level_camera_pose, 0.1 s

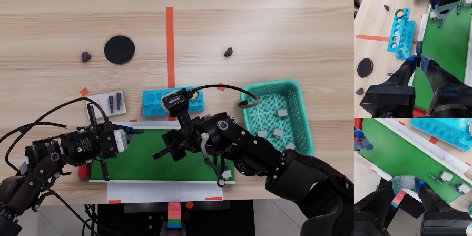R 6 724 71, -34 94 3, 83 28 48, 23. L -99 725 86, 73 62 31, 21 23 -95, 8. Camera 856, 1 99 17, 100 -1 0
R502681268466594503583528548023 L475681271573562531521523405008

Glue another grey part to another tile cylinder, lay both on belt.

R504684262474597502582521554012 L474681271568569525516520403000
